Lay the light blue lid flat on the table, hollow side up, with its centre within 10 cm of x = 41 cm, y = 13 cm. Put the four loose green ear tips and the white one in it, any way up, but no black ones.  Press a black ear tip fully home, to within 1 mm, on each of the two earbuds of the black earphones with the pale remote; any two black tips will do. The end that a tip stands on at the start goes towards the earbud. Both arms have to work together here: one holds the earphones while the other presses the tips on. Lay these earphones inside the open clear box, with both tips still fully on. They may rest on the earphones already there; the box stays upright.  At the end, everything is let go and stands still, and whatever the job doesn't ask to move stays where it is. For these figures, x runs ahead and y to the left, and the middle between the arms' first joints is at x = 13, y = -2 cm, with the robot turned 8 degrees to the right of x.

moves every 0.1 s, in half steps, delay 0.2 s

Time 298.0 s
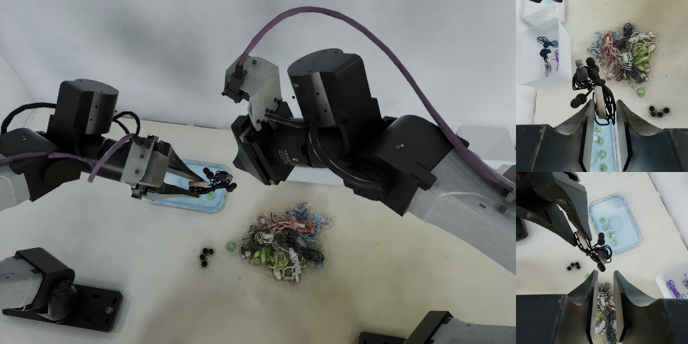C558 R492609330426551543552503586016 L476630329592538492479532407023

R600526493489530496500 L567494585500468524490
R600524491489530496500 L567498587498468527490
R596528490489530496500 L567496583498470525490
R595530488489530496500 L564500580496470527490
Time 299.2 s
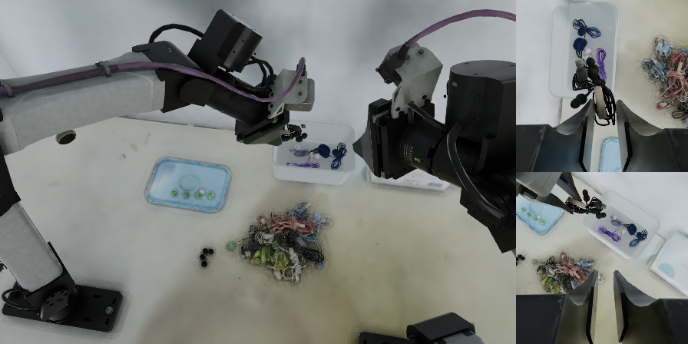C558 R540607336459551576588503547016 L511631358573568509497516401023

R537532478490504501500 L512526525495484521490
R525530478490502501500 L511528523496488517490
R519530479490500501500 L516526524498492514490
R525528480490502503500 L527524532501494510490
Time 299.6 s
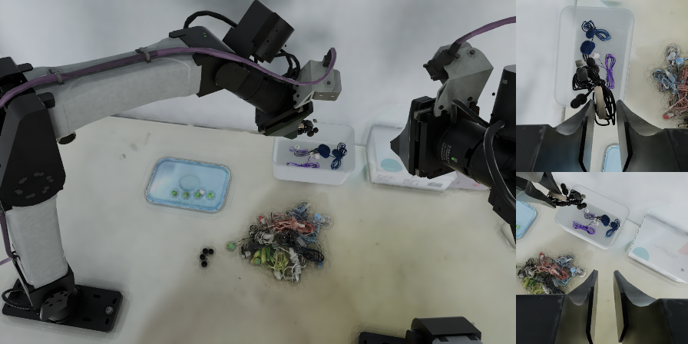C558 R550607336468551579593502536016 L516634362568572510501513401023

R517526481492500503500 L520524525501494510490
R501524482492496503500 L513524520501494510490
R489522481494492503500 L513520520501494510490
R487522482494492503500 L515518522503494508490
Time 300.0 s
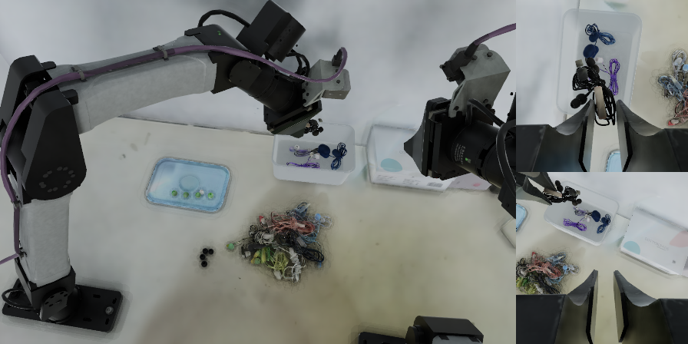C558 R556608336471552580595503532016 L519636365567574510502512401023

R487522482494494503500 L515520520501494508490
R487522482494494503500 L513522518501494508490
R489522481494494503500 L515520520503496508490
R492520485494494503500 L511518519503496508490
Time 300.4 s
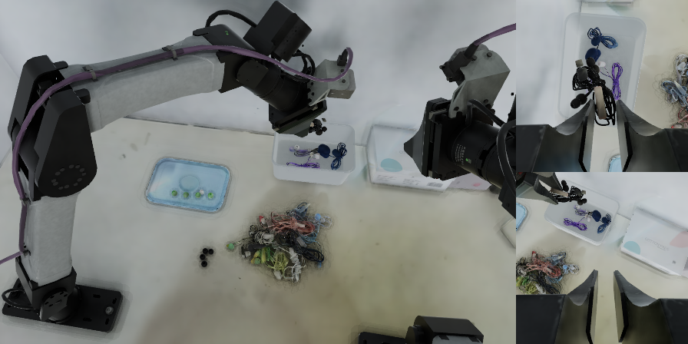C558 R555608336471552580595503532016 L521637366567574510502511401023

R492514489494496503500 L509516517503496508490
R495510495 L504514514503496508490
R498504498 L502514512503496508490
L500514512503496508490
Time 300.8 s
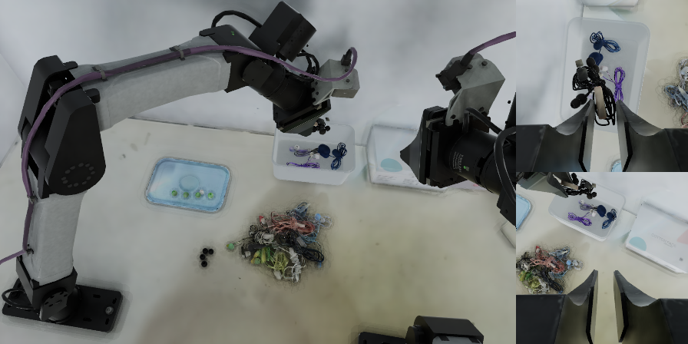C558 R554610334468554578594505535016 L523638367567574510502512401023

L500514512503496508490
L499514508501496508490
L499510504501496506490
L498504502
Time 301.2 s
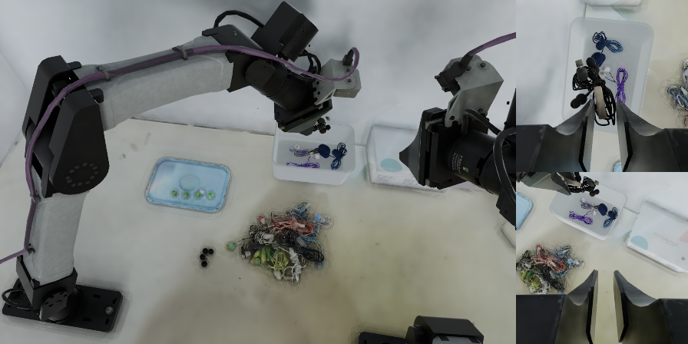C558 R554610334468554578594505535016 L524639368565575511503512401023

hold
hold
hold
hold
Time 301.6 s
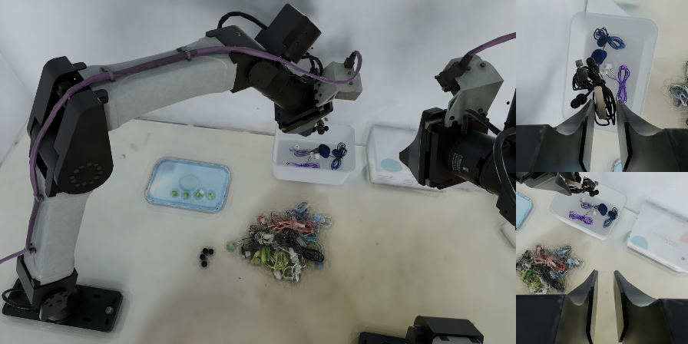C558 R554610334468554578594505535016 L523640369564576512504513401023

hold
L497520505
L493540509
L492560511
L495572507
L497564510
L502546514503502495490
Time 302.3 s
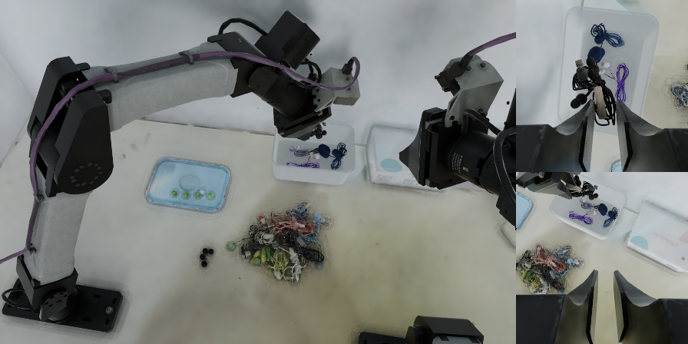C558 R554610334468554578594505535016 L522646368562578511504511401023

L504534514503502493490
L504528514505502493490
L500532512503502495490
L497534510
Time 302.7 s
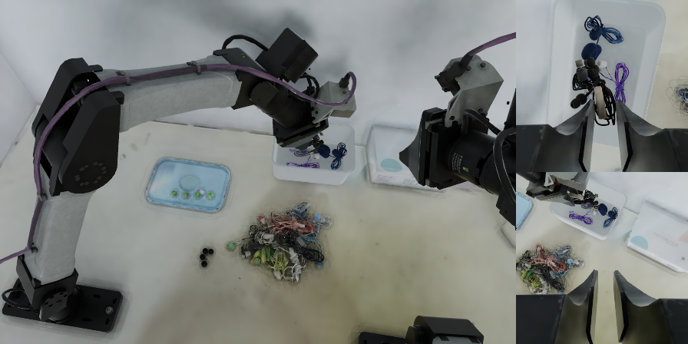C558 R554610334468554578594505535016 L523651368562577511504511401023

L497528510
L497526508
L497528508
L495532509
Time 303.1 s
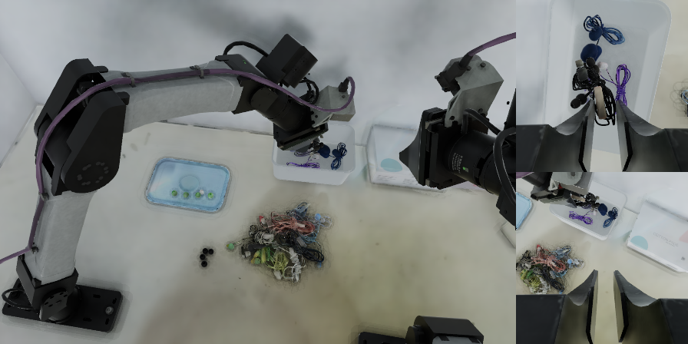C558 R554610334468554578594505535016 L523653368562577512504512401023

L495530507
L495524507
L495516507
L495514507
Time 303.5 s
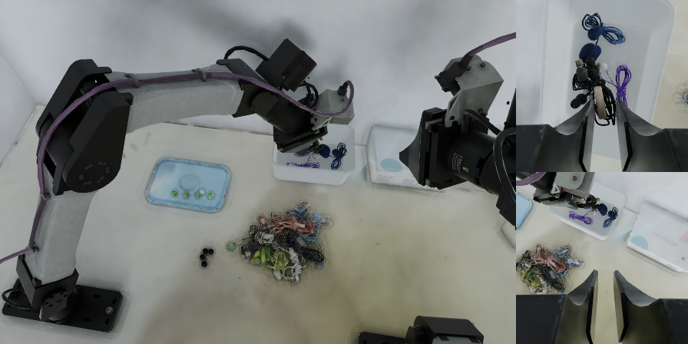C558 R554610334468554578594505535016 L523656368562577512504512401023

L495514507
L497510507
L501502504
hold
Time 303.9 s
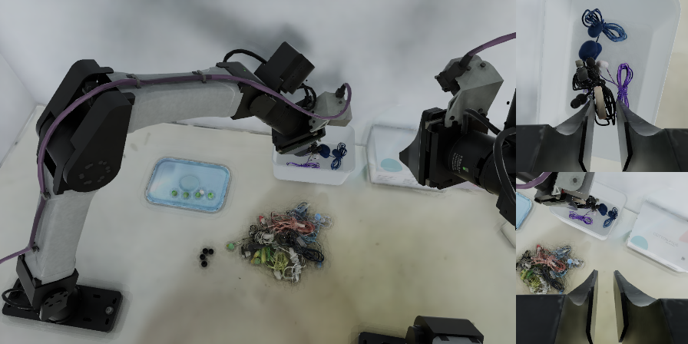C558 R554610334468554578594505535016 L522657369562577512504512401023

L503502495
L501500496
L501500496
L501500496
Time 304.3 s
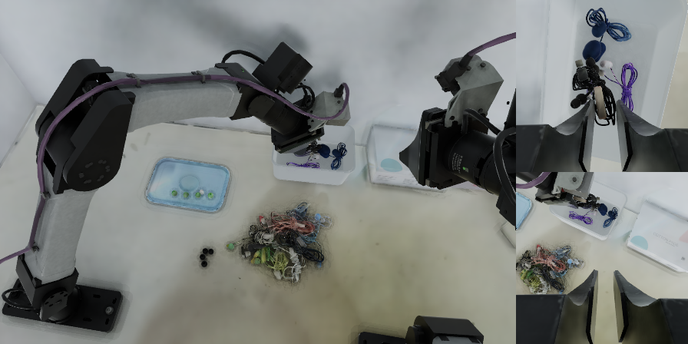C558 R554610334468554578594505535016 L522657370563576513504513401023

hold
hold
hold
hold
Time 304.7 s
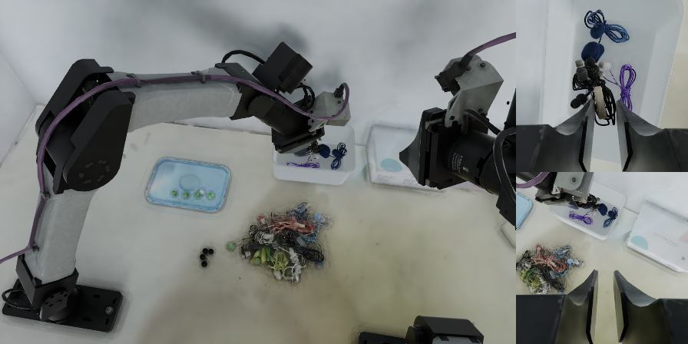C558 R554610334468554578594505535016 L522657369564576512503513401023

L500500498500500500514
L500500498500500500509
L500500498500500500506
hold
hold
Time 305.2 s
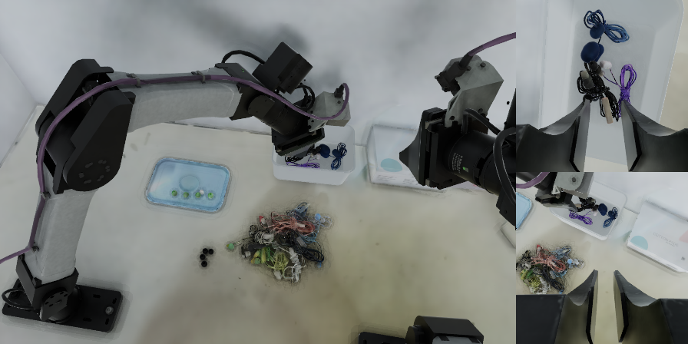C558 R554610334468554578594505535016 L522657369564576512503513401032

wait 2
L500480500
L500460500
L500430500
L500398500
L498376498
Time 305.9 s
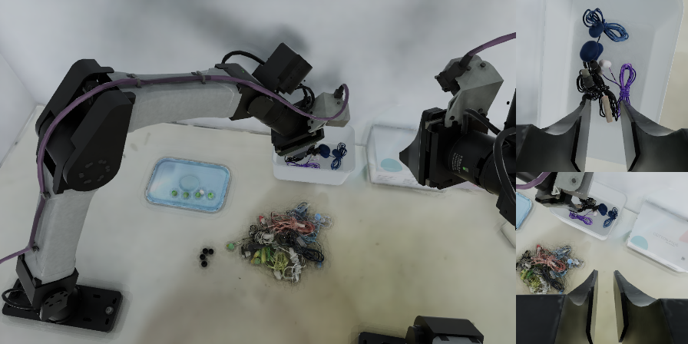C558 R554610334468554578594505535016 L522657369563577511503512401032

L490372489
L470390472
L455402458
L441410442
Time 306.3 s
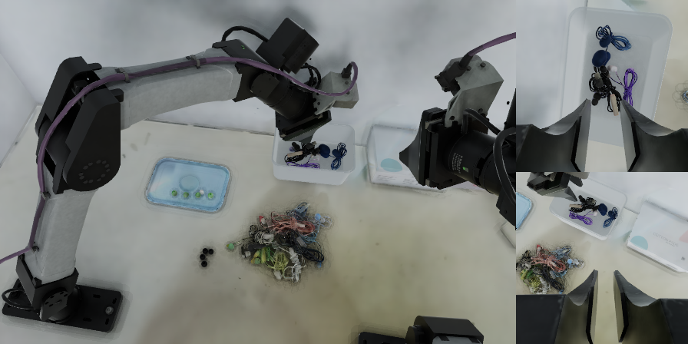C558 R554610334468554578594505535016 L523645370564576512503513401032

L436424435
L436442437
L448452447
L462464459
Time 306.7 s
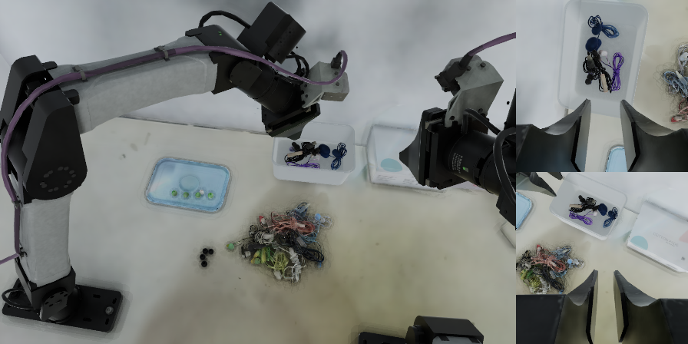C558 R554610334468554578594505535016 L515635363564576512503513401032

L466468463
L469468466
L471468466
L473464468
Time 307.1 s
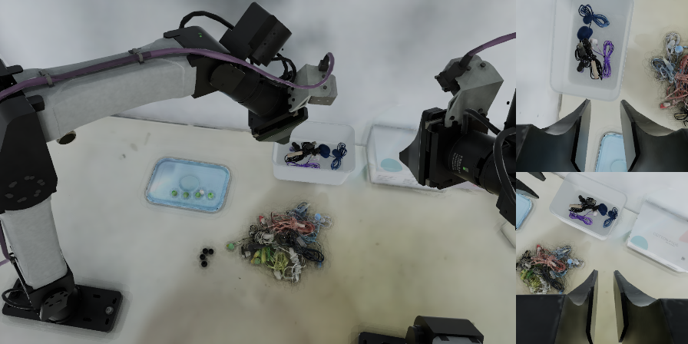C558 R554610334468554578594505535016 L511634360564576512503513401032

L473466470
L474468472
L474468472
L474470472
